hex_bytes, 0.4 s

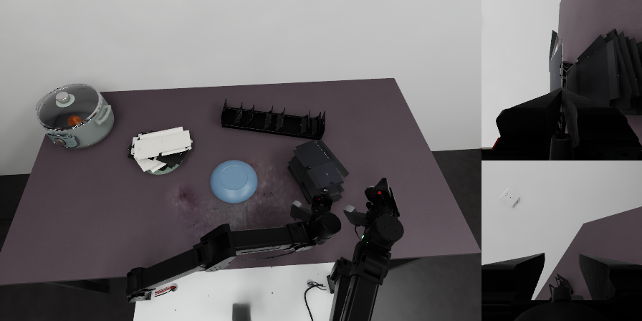R 419 713 335, 44 6 90, 56 76 -32, 44. L 287 858 386, 35 21 91, 7 97 -25, 0. Camera 986, 0 86 51, 100 1 0

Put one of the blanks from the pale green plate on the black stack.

80080080080080080095E7F48D481B800800800FFF
